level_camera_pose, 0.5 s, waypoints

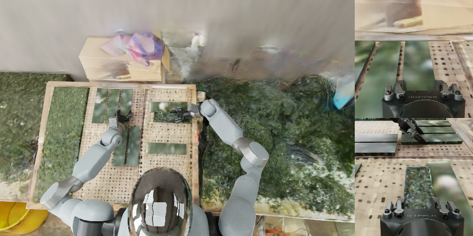R -22 1114 768, -74 63 23, 4 -30 95, 52. L -300 1111 818, 5 38 92, 100 -3 -5, 63. Camera 1269, 2 82 57, 100 -2 0
R494779442426563523504470595052 L425778454505538592600497495063

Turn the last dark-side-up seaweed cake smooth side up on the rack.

R492767438423559523510475596036 L428766446512537592599486493063
